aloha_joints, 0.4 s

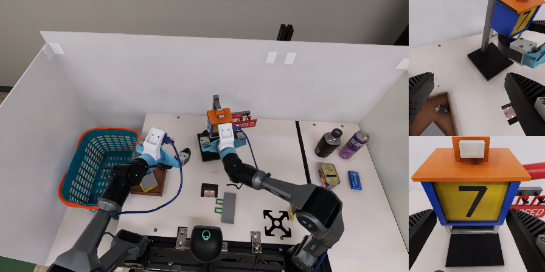R joints 50 99 -63 85 -35 -67, 410 6 193, 90 21 -38, 23 -97 0, 95. L joints -14 55 -45 -21 31 22, 305 175 232, 75 -36 -56, -39 -92 7, 96. Camera -142 44 952, 57 2 -82, 6 -100 1
[-0.250, 0.968, -0.791, -0.374, 0.536, 0.382, 1.00, 0.875, 1.727, -1.108, 1.485, -0.610, -1.172, 0.98]

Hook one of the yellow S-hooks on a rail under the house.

[-0.250, 0.968, -0.791, -0.374, 0.536, 0.382, 1.00, 0.938, 1.626, -1.030, 1.561, -0.662, -1.214, 0.95]
